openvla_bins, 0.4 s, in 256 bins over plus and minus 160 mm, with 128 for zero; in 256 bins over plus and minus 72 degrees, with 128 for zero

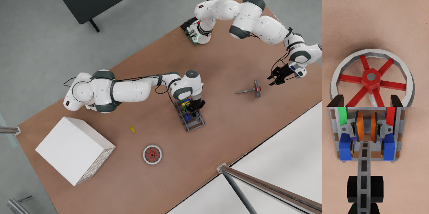R 240 34 1228, 21 59 78, 92 -39 6, 13. L 811 -190 1348, -34 44 83, -5 88 -48, 52. Camera 1466, -1 -18 -98

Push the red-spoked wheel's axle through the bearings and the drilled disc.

128 128 129 128 128 128 0 128 128 128 128 128 128 149
